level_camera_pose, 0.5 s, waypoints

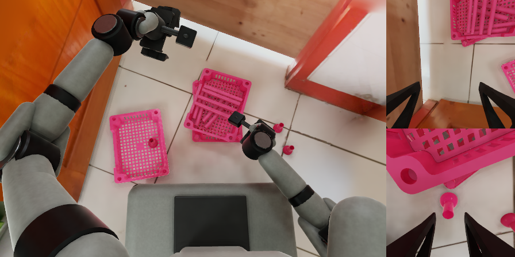R 215 885 226, -4 100 4, 64 0 77, 42. L -56 632 458, 34 91 26, -33 37 -87, 88. Camera 942, 1 95 30, 100 -1 0
R554721307496600504564500577042 L486658364534591526467537413088

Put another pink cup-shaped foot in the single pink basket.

R553728306496600503564501577025 L486658364534591526467537413090
